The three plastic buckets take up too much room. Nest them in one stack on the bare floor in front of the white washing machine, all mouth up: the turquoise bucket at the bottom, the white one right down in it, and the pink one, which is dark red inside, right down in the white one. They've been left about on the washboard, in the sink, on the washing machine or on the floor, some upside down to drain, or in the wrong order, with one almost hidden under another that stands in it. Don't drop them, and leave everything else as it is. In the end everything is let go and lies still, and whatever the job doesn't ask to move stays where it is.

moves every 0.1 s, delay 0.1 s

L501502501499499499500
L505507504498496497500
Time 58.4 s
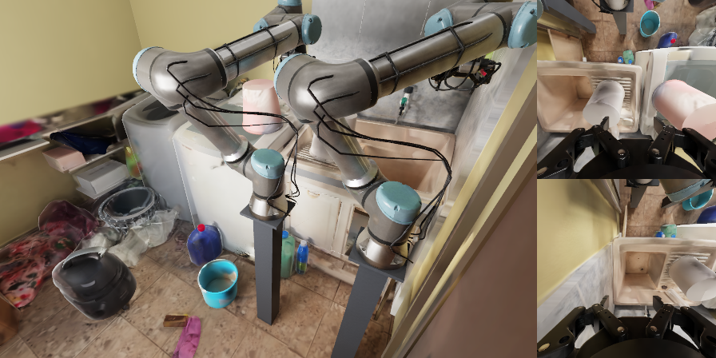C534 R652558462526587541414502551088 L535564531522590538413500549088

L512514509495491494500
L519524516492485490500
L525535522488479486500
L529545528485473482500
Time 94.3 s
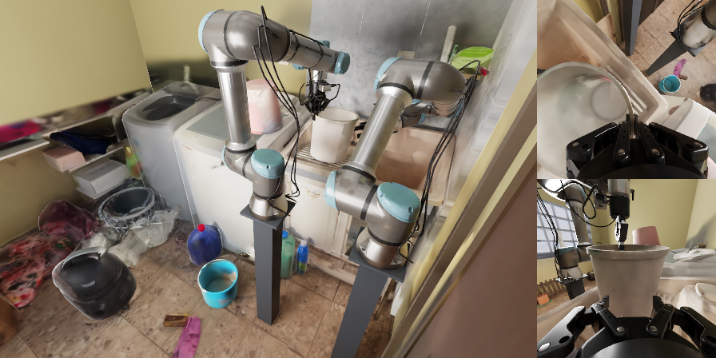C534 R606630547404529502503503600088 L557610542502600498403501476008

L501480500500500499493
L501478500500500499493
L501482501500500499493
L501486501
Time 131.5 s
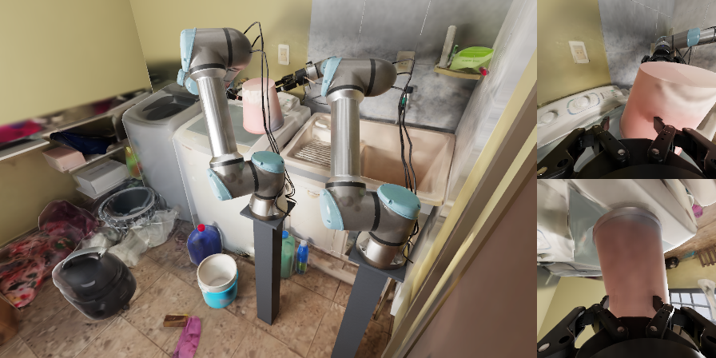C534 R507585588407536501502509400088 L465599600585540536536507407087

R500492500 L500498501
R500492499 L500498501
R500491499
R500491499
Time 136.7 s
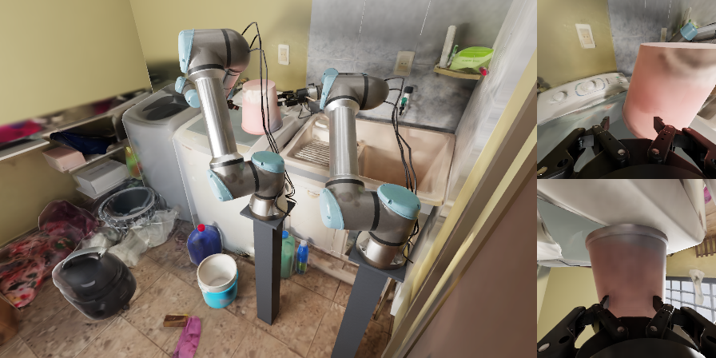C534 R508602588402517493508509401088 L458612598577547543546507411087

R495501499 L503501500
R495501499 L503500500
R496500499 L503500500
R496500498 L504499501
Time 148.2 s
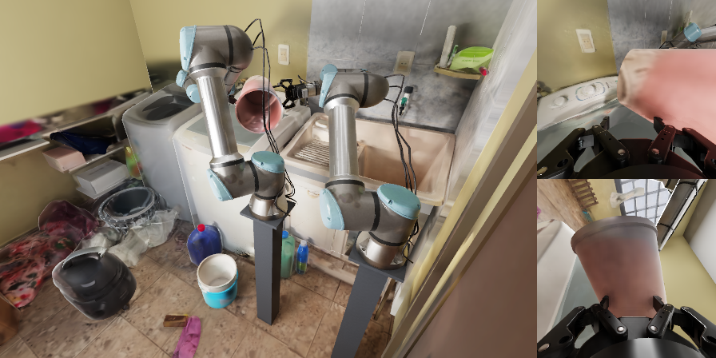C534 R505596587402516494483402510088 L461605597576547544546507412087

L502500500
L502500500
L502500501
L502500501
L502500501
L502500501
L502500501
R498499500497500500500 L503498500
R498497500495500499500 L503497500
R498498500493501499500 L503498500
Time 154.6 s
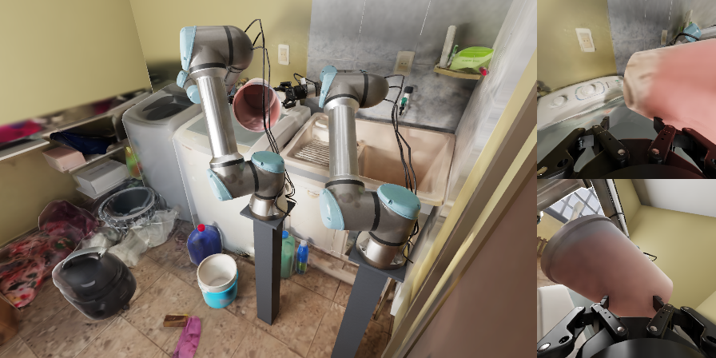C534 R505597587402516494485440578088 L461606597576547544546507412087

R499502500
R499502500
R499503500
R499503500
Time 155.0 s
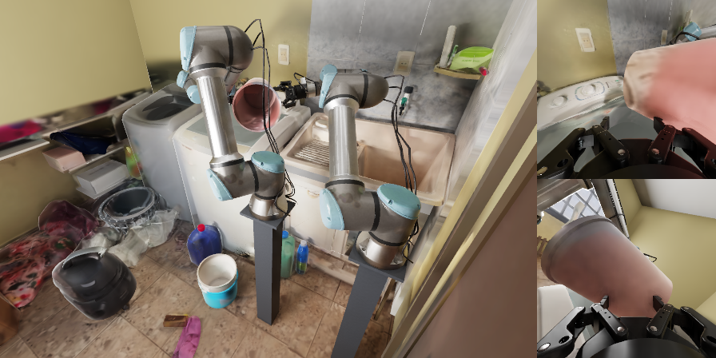C534 R505596587402516493485439578088 L461606597576547544546507412087

R499503500
R499503500
R499503500
R499503500
R499503500
R498505501 L500502501
R497507502 L499504502
R495511504 L498508503
R494514505 L496511505
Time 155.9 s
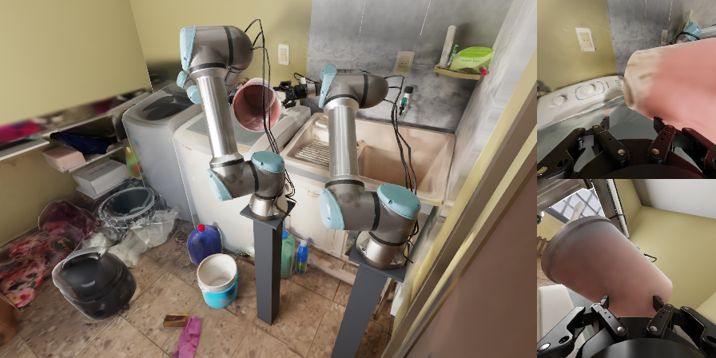C534 R505597587402516493485439578088 L461606597577548543546506412087

R492517506 L494514506
R490519507 L493516507
R490521508 L492518507
R489522508 L492519507
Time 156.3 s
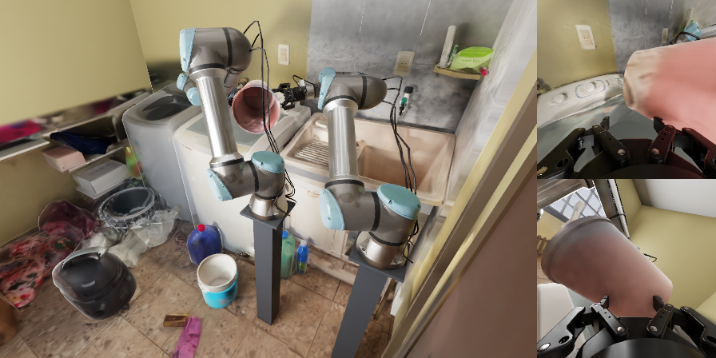C534 R504600589402516493485439578088 L460609599577548543546506412087

R489523508 L491520508
R489523508 L491520508
R489522508 L492520508
R489522508 L492519507
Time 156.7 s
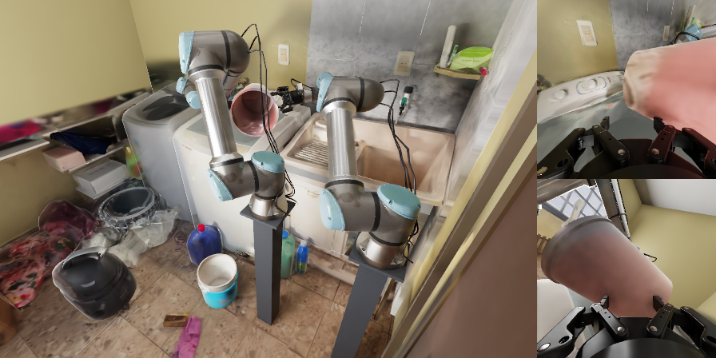C534 R502604590402516493485439578088 L458614601577548543546506412087

R492520507 L494517506
R493518505 L496516504
R495517504497501500500 L498515503
R497517503495501500500 L499514503
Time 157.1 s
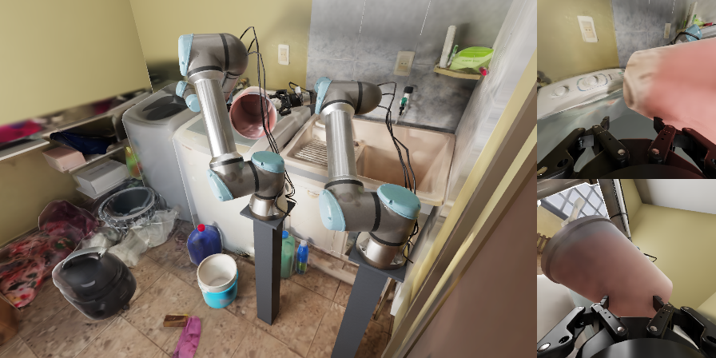C534 R500609592402516493485439578088 L456618602577548543546507412087

R498517502493501499500 L500514502
R498517502492501499500 L500514502
R499516501492501499500 L501513501
R499516501492501499500 L501512501
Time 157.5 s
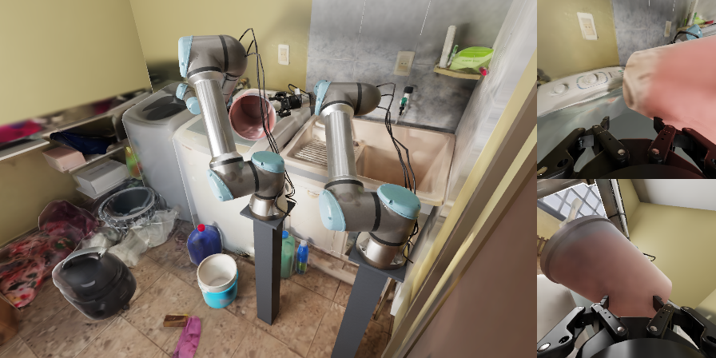C534 R499612593402516494485443581088 L456622603576547544546507412087

R505512501494501500500 L498510500
R510508501496501500500 L494508499
R512504496505499501500 L493504494500501500500
R513500491514498501500 L491501489500503500500
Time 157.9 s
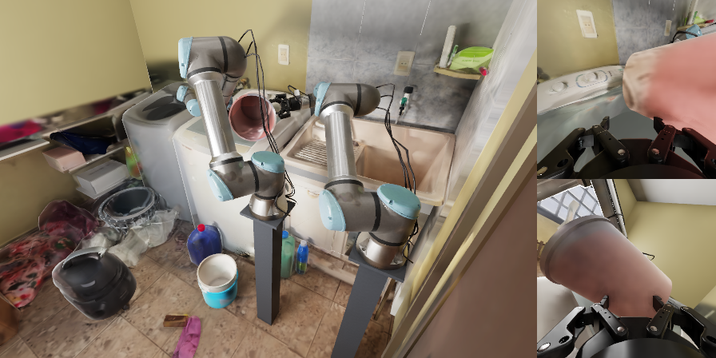C534 R500614593402516493485446583088 L456624603577547543546507411087

R511498486522496501500 L492498484501504500500
R507495482527495502500 L494496481501505499500
R505494480529495502500 L495493480501506499500
R503494480530495502500 L496492480501506499500
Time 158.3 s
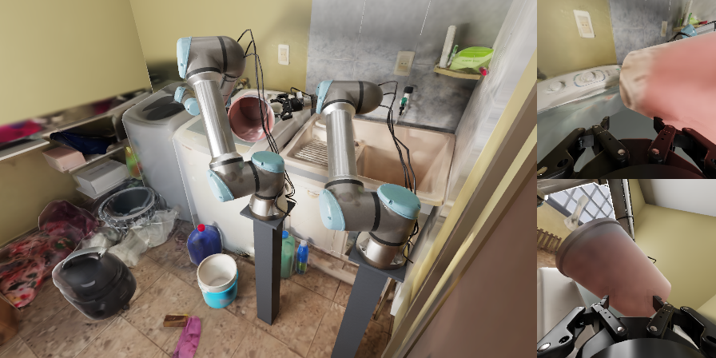C534 R502614590402516493484434573088 L454624600578547541543507410087

R503495484523496502500 L497493484501505500500
R502496485523496501500 L497494485501504500500
R502496486521497501500 L497494485501504500500
R502497487520497501500 L498495486501504500500
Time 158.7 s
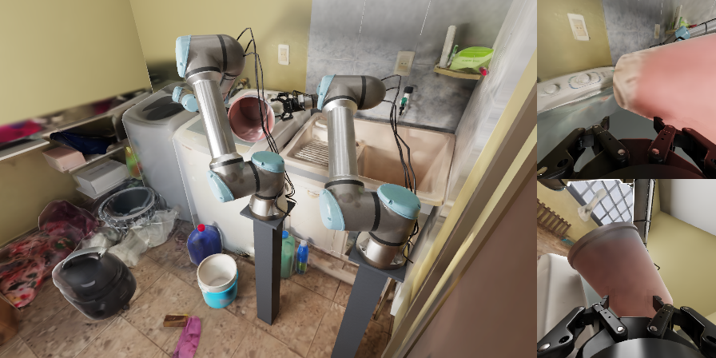C534 R502612586402516493483419556088 L454623596580546538539507408087

R501496488519497501500 L498494486501504499500
R501497488519497501500 L498495487501504499500
R501497489518497501500 L498495488501503499500
R501497490516497501500 L498495489501503500500
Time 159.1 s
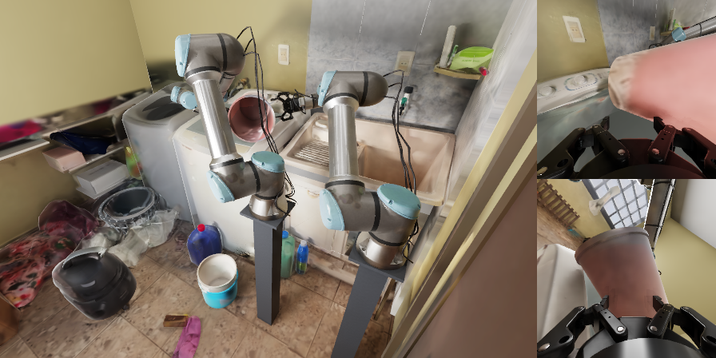C534 R502611582402517493482411542088 L454622592582545535536507407087

R501497491515498501500 L498495490
R502498491513498501500 L498496491501503500500
R502498492512498501500 L498496491
R502498493511498501500 L498497492
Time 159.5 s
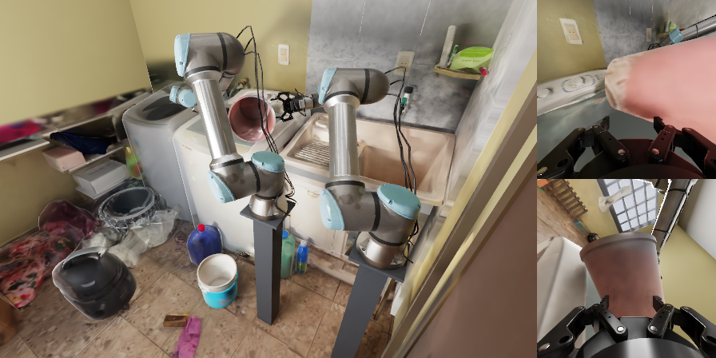C534 R502611580402517493482406529088 L454621590583545533534508406087

R502498494510498501500 L498497492
R501499494509499501500 L498497493500502500500
R501499495507499501500 L498497494
R502499496506499500500 L498498494
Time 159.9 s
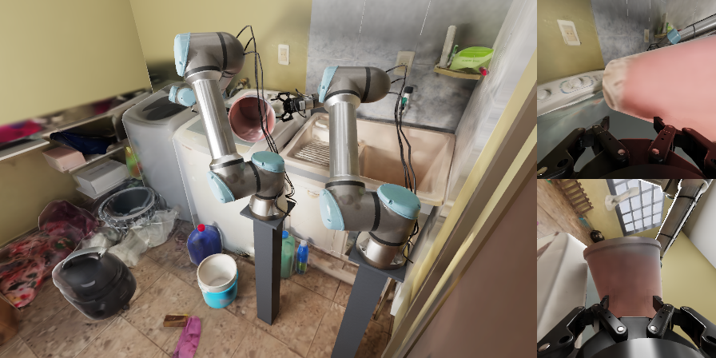C534 R502610578402516493482404520088 L453621588584544532532508406087

R502499497506499500500 L498497495
R502499497506499500500 L498498495
R502499497506499500500 L498498495500501500500
R502499497506499500500 L498498495
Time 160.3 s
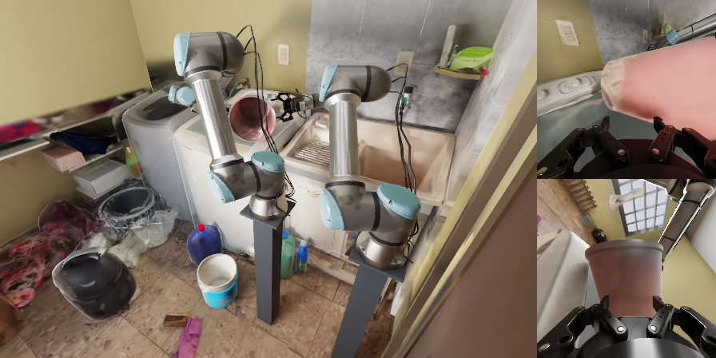C534 R502610577402517493483403515088 L453620587584544531531507405087

R502499496506499501500 L499498495501502500500
R502499496506499501500 L498498496
R502499496505500501500 L499498496
R502499497505500500500 L498498496
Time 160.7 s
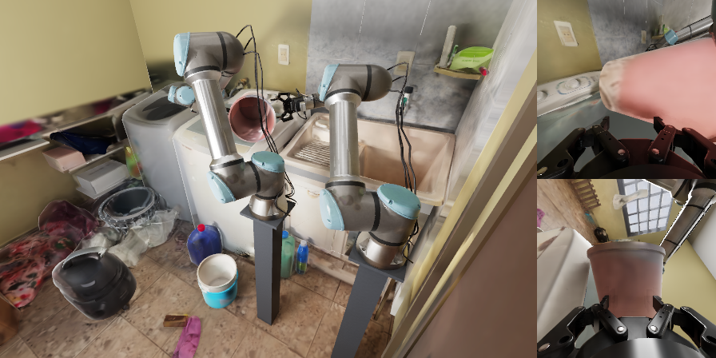C534 R502609576402516493483402510088 L453620586585544530530508405087

R502499497505500500500 L498497495
R502499497505499500500 L498497495500501501500
R502500498504499500500 L499498496
R502500499 L499499497
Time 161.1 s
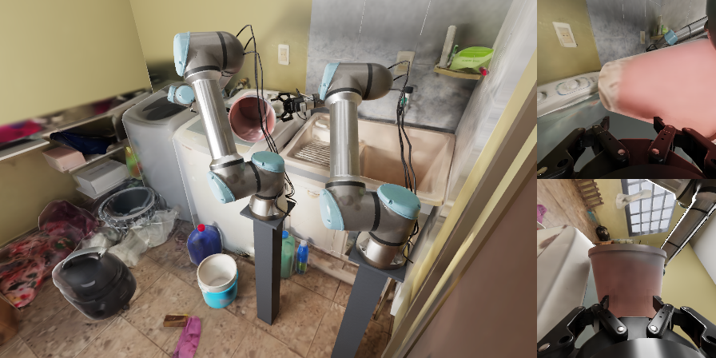C534 R502609575402517493483402505088 L453620586585544530529508405087

R502500500 L499499498
L499499499
R502500501
hold
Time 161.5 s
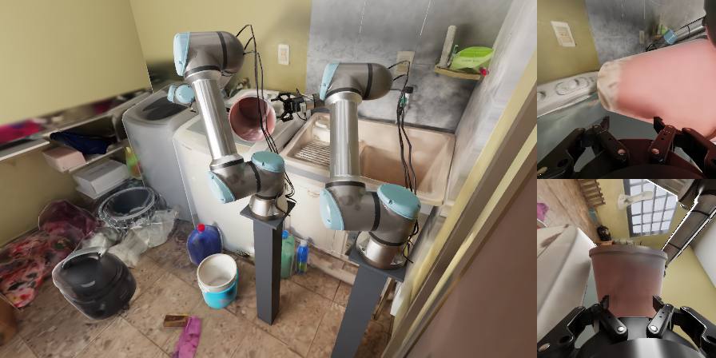C534 R502609575402517493483401503088 L453620585585544529529508405087

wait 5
R498502498501500500500 L500500498
R497501496 L500500497
R496502495503500501500 L500500496
R496500494503500501500 L501501495
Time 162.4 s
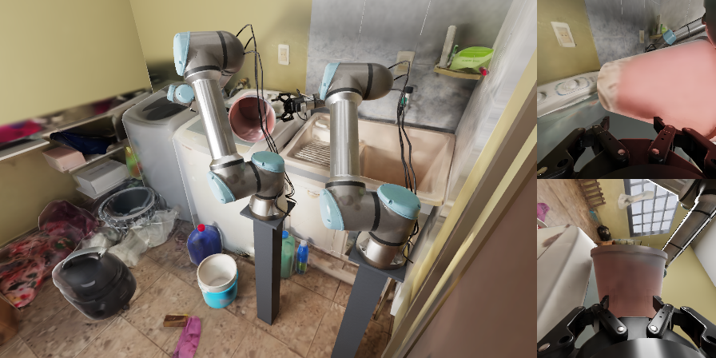C534 R503610575402517493483402503088 L453619585585545530529508405087

R495498493504500501500 L501501494
R496498494504500500500 L501501494
R496498494504499500500 L501501495
R496498494504499500500 L501502495
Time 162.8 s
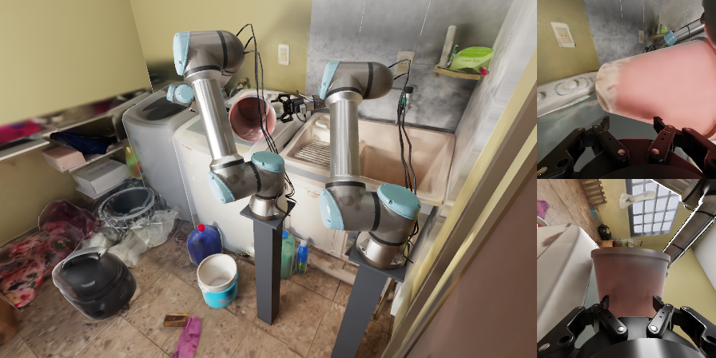C534 R502610574402516493483401501088 L453619584585544530529509405087

R496498495503499500500 L501502496
R496498495503499500500 L501502496
R497498495 L501501496
R497498496 L502501497
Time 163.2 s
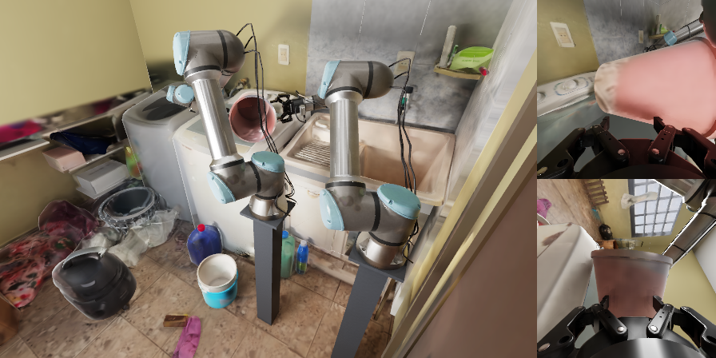C534 R501610573402517493483401498088 L453619583585544530529508405087

R496498497 L502501498
R496498498 L503501499
R495498498 L503501499
R495498498 L503500500
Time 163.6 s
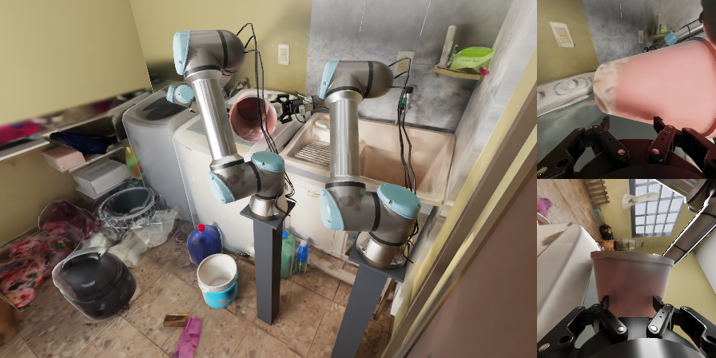C534 R501611572402517493483401497088 L453619582585544530529508405087

R495497499 L504500500
R495497499 L504500500
R495498499 L504500500
R495498498 L504500500
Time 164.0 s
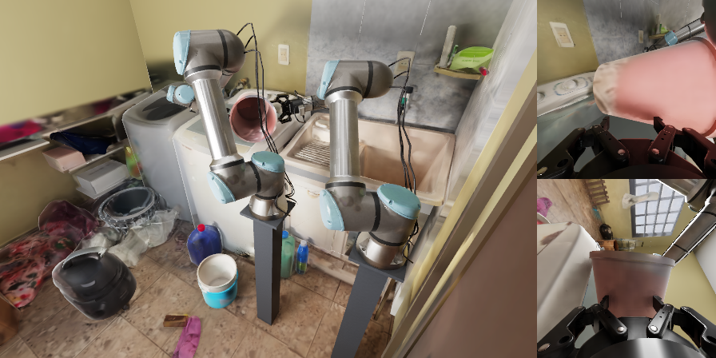C534 R500610572402517493483401497088 L453619582584545530529508405087

R496498498 L504500500
R496499497 L504500500
R496499497 L504500500
R496499497 L503500500
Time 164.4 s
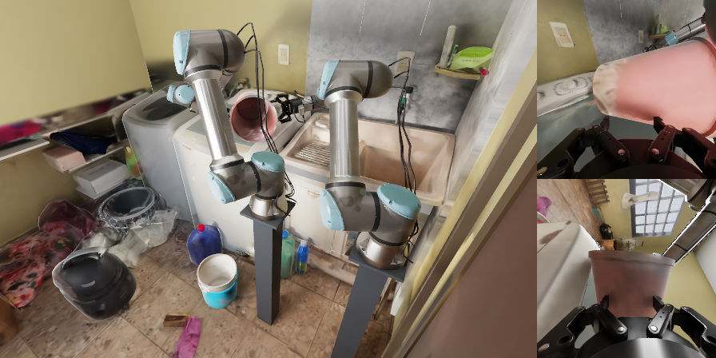C534 R500610572402517494483401497088 L453619582584545530529509405087

R496499497 L503500500
R497499497 L503501500
R497499497 L503500500
R497499497 L503500500
R497499497 L503500500
R497499497 L503500500
R497499497 L503500500
R497499497 L503500500
R498495499497500500500 L503495501
R500491501493501500500 L503489502
R501490501493501500500 L503488503
R501485502489502499500 L504483504
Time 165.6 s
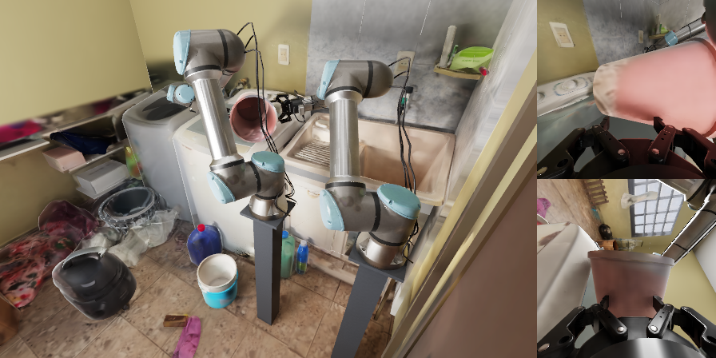C534 R500610572402517493483401499088 L454618582584545530529508405087

R502482503486502499500 L505481504
R503479503485503499500 L505480504
R503476503481503499500 L505479505
R504474503479504499500 L506478505
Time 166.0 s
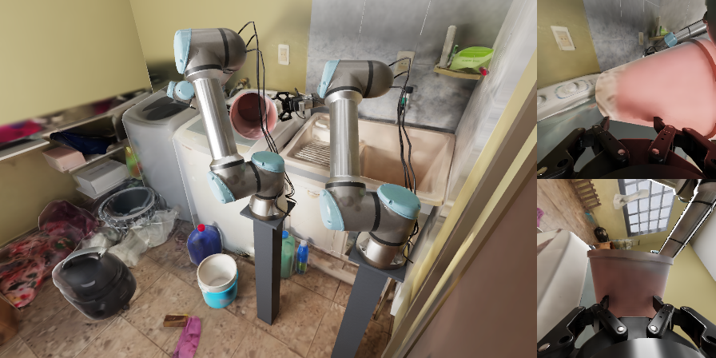C534 R500607573402517493483402511088 L454614583584545530529508405087

R504476502480503499500 L505480505
R504476503477504498500 L506479504
R505476504475504498500 L506479504
R504481503480504498500 L505483503
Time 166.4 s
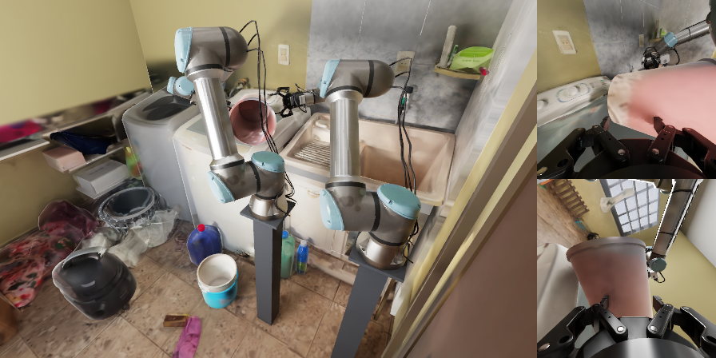C534 R501602574402516493482406528088 L455609584584545530529508405087

R505482504477504498500 L506483504
R505482504476504498500 L506484504
R506483505472505498500 L507484504
R506485505470505498500 L507485504
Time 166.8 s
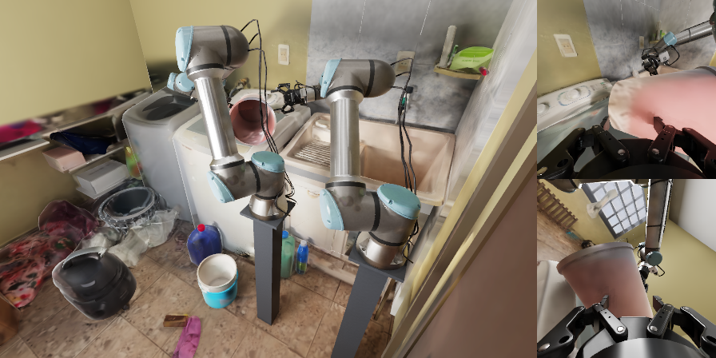C534 R502598575402517493482413547088 L456605585584545530529508405087

R506489505468505498500 L507487505
R506493505467505498500 L507489505
R507497505467506498500 L507492505
R507500505467506498500 L507494505
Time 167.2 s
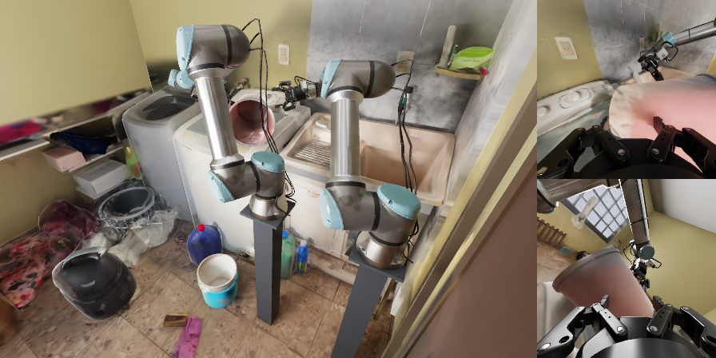C534 R504595576402516493483429568088 L458602586584545530529508405087

R506502504470505498500 L507497505
R505504503474504498500 L506500505
R505505503477504498500 L506501505
R504505502481503498500 L505502504
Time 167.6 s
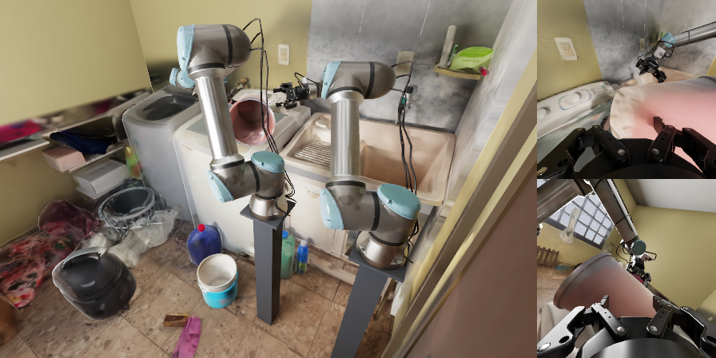C534 R505595577402516493486449585088 L459601587584545530529508405087

R503505502484503499500 L504504503
R503505501487502499500 L504505503
R502504501489502499500 L503506502
R502504501491501499500 L503506502
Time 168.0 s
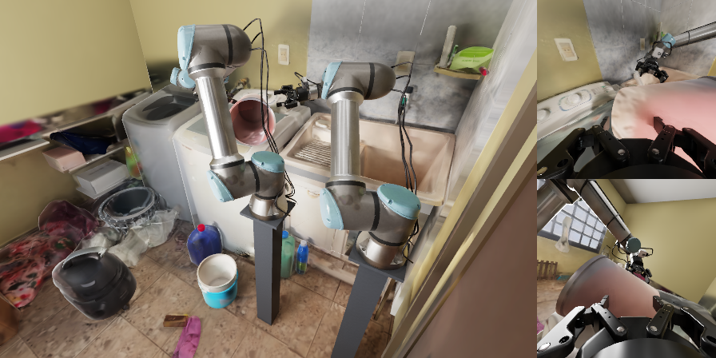C534 R506597578402516493487462592088 L460601588584545530529509405087

R502504501492501499500 L503506502
R501504501492501500500 L503506502
R501503501493501500500 L503506502
R501503500493501500500 L503506501
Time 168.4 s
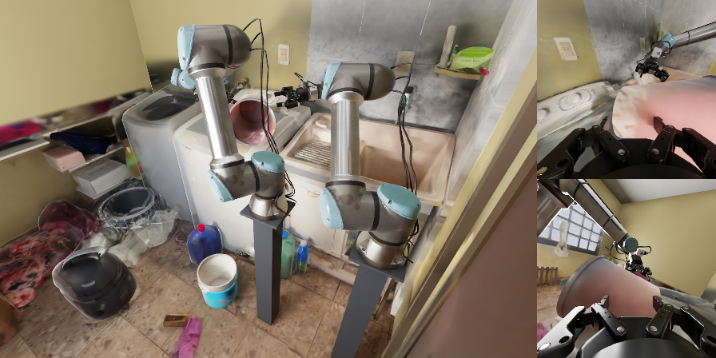C534 R507598578402517493488469594088 L460601588584545530529509405087

R501503500493501500500 L503506501
R501503500494501500500 L503506501
R501503501494501500500 L503506501
R501503501494502499500 L503506502
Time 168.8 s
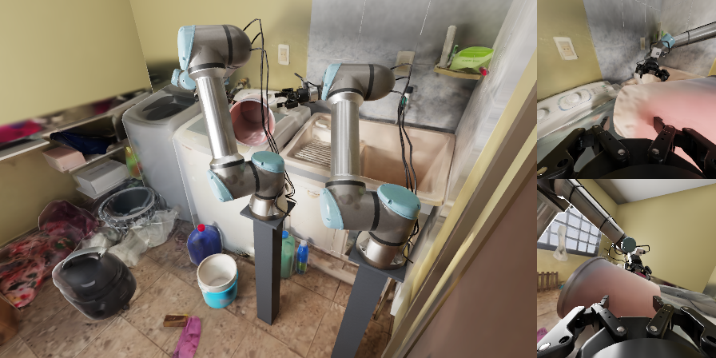C534 R507599578402516493489474596088 L461602588584545530529509405087

R501503501494502499500 L502506502
R501502501495501499500 L502505501
R501500500497501500500 L502504501
R501498499 L502504501
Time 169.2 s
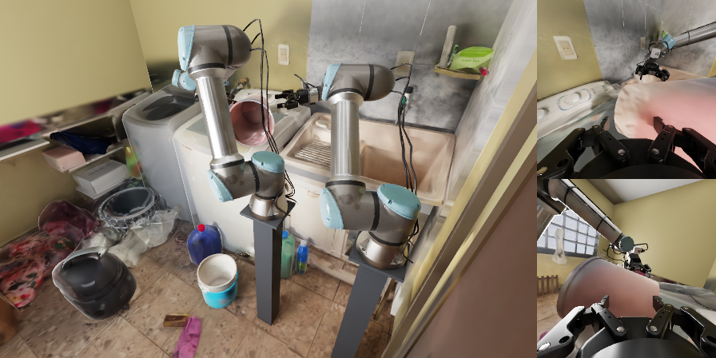C534 R507600578402517493490479597088 L461603589584545530529509405087

R500498499 L502503500
R500498499 L501503500
R500498499 L501502500
R500498499
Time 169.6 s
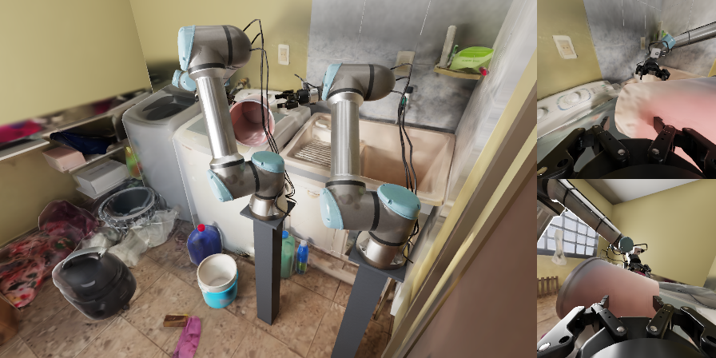C534 R507600578402516493490480598088 L461603589585545530529508405087

hold
hold
hold
hold
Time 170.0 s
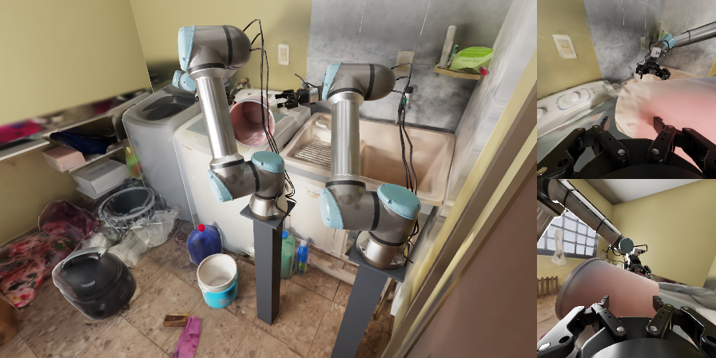C534 R508599578402516494490480597088 L461604589585544529529508405087

hold
R502498496504497497500
R503495491507494494500
R505492487510492491500
R506489484512491488500
R505488482512492487460
R504489481512492486460
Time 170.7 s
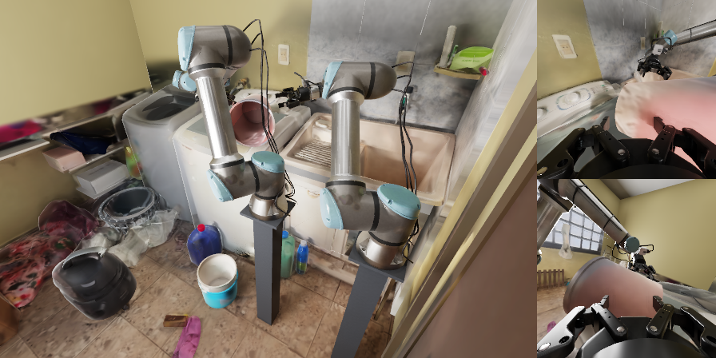C534 R509598575403523490484474595088 L461604589585544529529508405087

R503490479512493486460
R503490479512494485490
R502491479512495485467
R502491479513496485483
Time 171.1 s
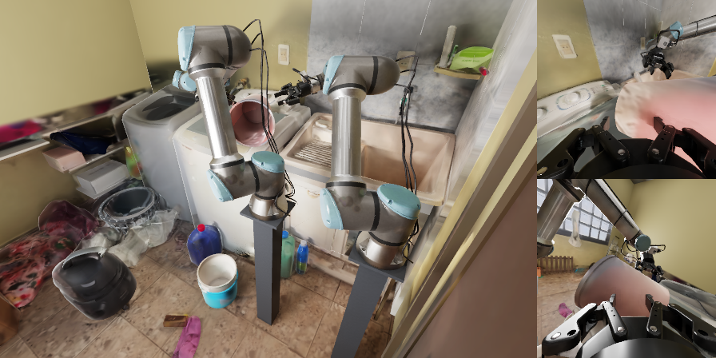C534 R510595570407535487474467591055 L461604589585544529529508405087

R501491479513498486500
R500491479513499486500
R499491479514500486500
R499492479514501487500
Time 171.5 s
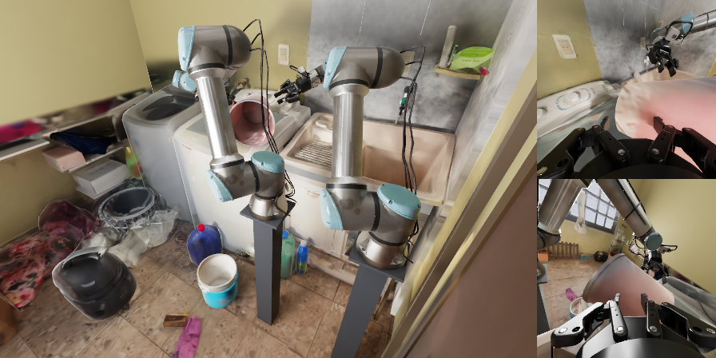C534 R510593565413547489468461586046 L461604589585544529529508405087

R498492479514502487500
R498492479514503488500
R497492479515504488500
R496492479515505489500
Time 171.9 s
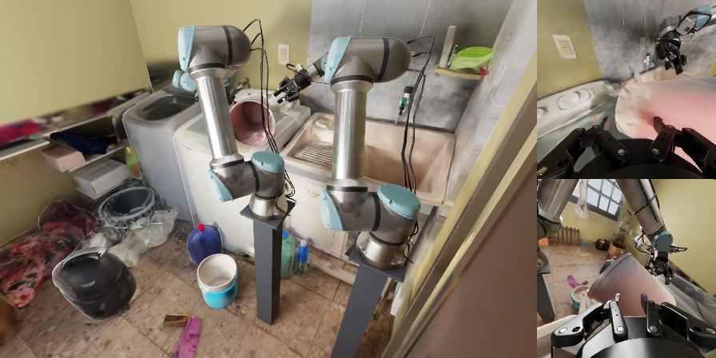C534 R510591560418557496465455582046 L461604589585544529529508405087

R495493479516506490500
R495493479516506491500
R494493479516507492500
R494493480516508492500
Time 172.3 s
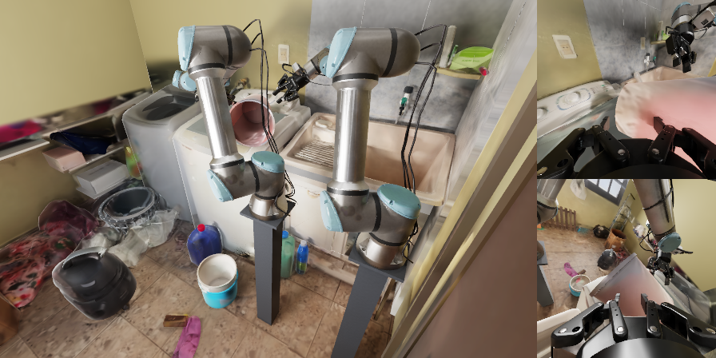C534 R509589555424564508464448577046 L461604589585544529529508405087

R493493480516509493500
R493493480517510494500
R492493480517511496500
R492494480517511497500
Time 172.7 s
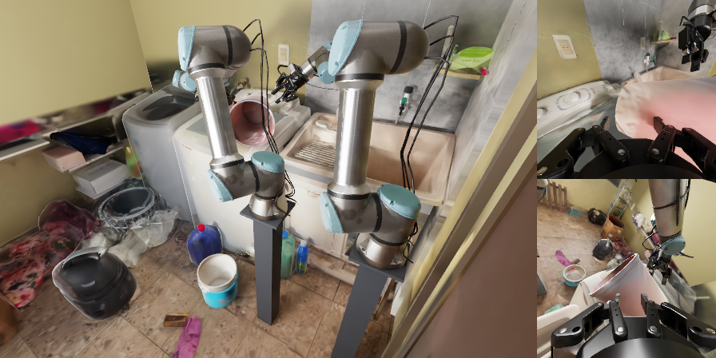C534 R507587550429567522466440572046 L461604589585544529529508405087

R491494480517511499500
R491494480518512500500
R490494480518512501500
R489495480518512502500
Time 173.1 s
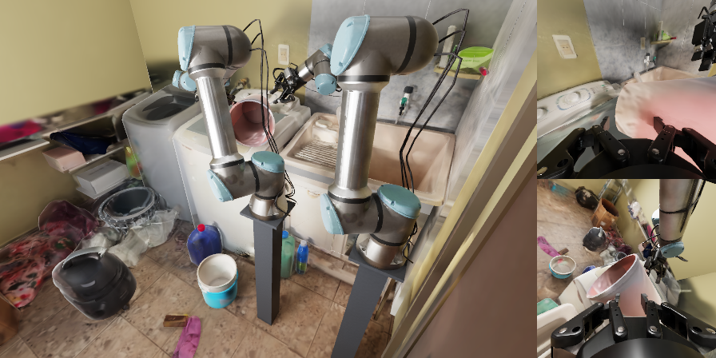C534 R505586546433564538471430566046 L461604589585544529529508405087

R488495481518512504500
R487495481518513505500
R487496481518513507500
R486496481518513508500
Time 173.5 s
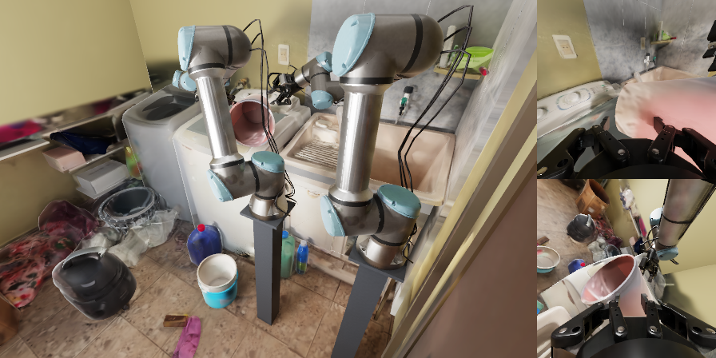C534 R502585541436555553479420557046 L461604589585544529529508405087

R485497482517513510500
R484498483517512511500
R483500484517512512500
R483501485517511513500
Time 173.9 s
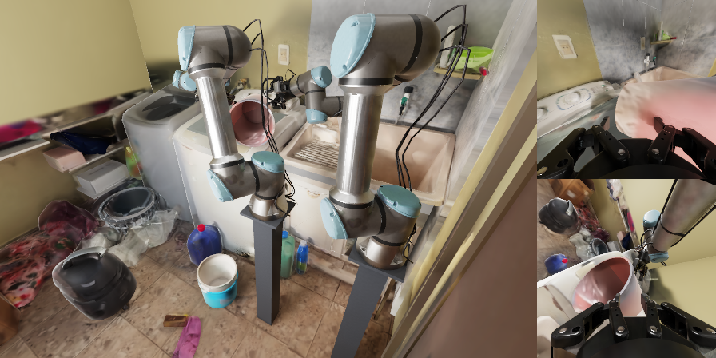C534 R499584537439541567491412546046 L461604589585544529529508405087

R486502488513509510500
R487503490512508511500
R487503492511507511500
R488504493510506511500
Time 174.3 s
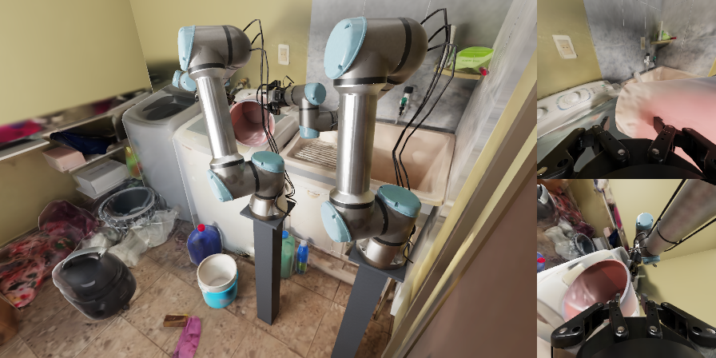C534 R495584534442527577502406535046 L461604589585544529529508405087

R487505495510506511500
R488505496510506511500
R488505497509505510500
R489505497508505510500
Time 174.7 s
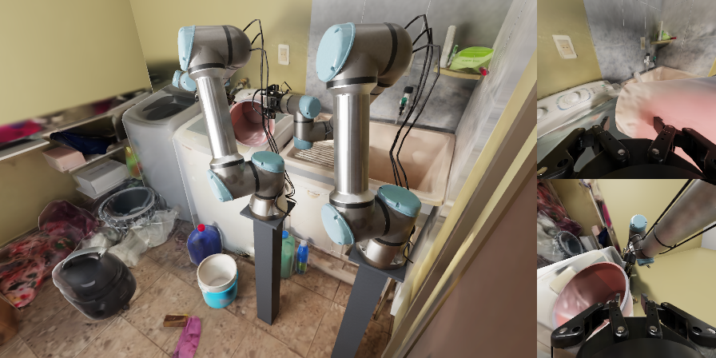C534 R492584533444515581512404526046 L461604589585544529529508405087

R490504499507504509500
R491504499506503508500
R492505500506503507500
R492505501505503507500
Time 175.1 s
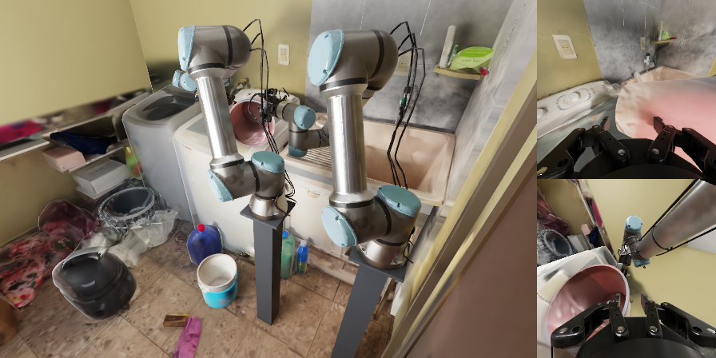C534 R490585532446505584520404519046 L461604589585544529529508405087

R493504501505502506500
R493504501504502506500
R495503501503502505500
R495503501502501503500
